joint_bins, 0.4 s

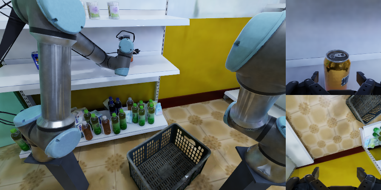R joints 45 -127 111 -96 -70 -41, 375 -547 929, 49 0 -87, 1 100 1, 88. L joints -115 -110 -113 15 121 -195, 618 204 791, 91 14 -40, 15 -99 0, 88. Camera -347 15 1086, 82 7 -57, 9 -100 0

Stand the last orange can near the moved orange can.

128 128 128 128 128 128 255 128 128 128 128 128 128 255
